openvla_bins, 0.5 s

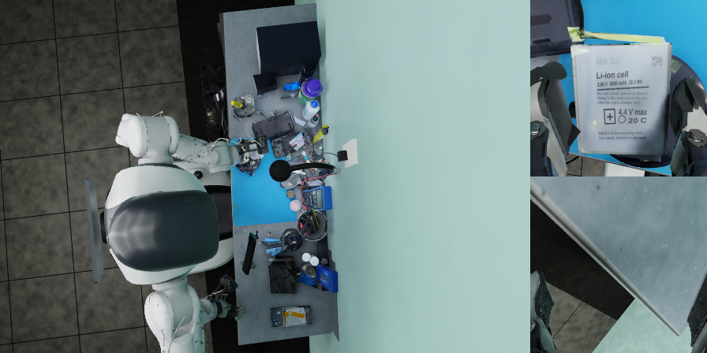R -117 514 1454, 58 13 80, 71 41 -58, 99. L -50 -98 1456, 46 -14 87, 21 98 4, 68. Camera 1510, 2 -8 -100

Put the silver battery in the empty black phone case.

114 81 149 105 152 77 213 160 87 137 126 125 115 107
